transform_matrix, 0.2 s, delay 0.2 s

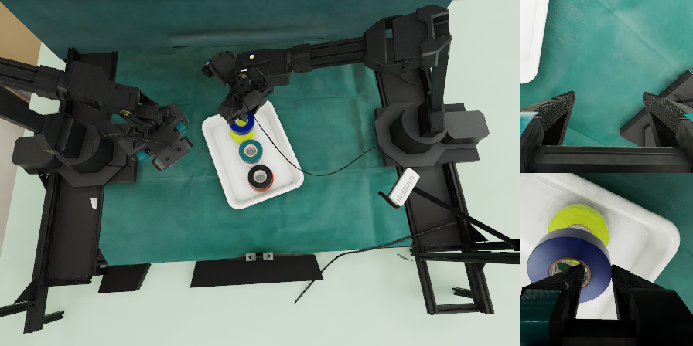R 62 6 94, 0 1 -100, 61 -79 -1, 24. L -35 218 145, -1 1 -100, -61 79 1, 67. Camera -315 -11 807, 28 -1 -96, -6 -100 -1
right matrix: 0.791 0.612 -0.003 0.062 0.612 -0.791 0.011 0.006 0.004 -0.011 -1.000 0.094; gripper: 0.024
left matrix: -0.794 -0.608 -0.007 -0.035 -0.608 0.794 0.009 0.218 0.000 0.012 -1.000 0.145; gripper: 0.067

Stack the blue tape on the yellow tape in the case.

right matrix: 0.791 0.612 -0.001 0.065 0.612 -0.791 -0.002 0.010 -0.002 0.000 -1.000 0.066; gripper: 0.000
left matrix: -0.794 -0.608 -0.008 -0.035 -0.609 0.793 0.010 0.218 0.001 0.013 -1.000 0.145
